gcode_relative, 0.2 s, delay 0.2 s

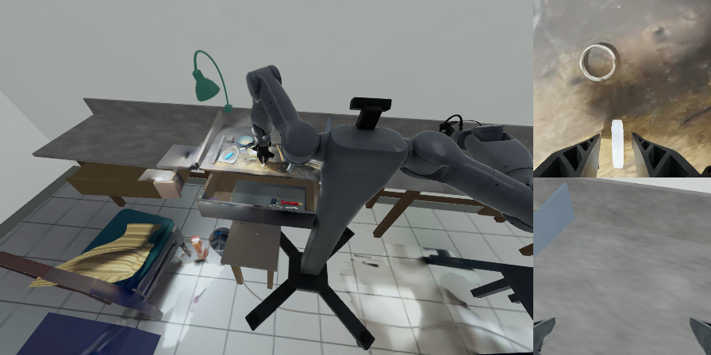R 350 -408 261, 76 30 -57, 35 -93 -2, 82. L 349 375 14, 1 0 -100, -43 -90 -1, 20. Camera -533 233 810, 69 9 -72, 13 -99 0

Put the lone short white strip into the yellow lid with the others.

T2 G91 G1 X0.1 Y0.4 Z1.2 A0.2 B-0.1 C0.1 S0.0
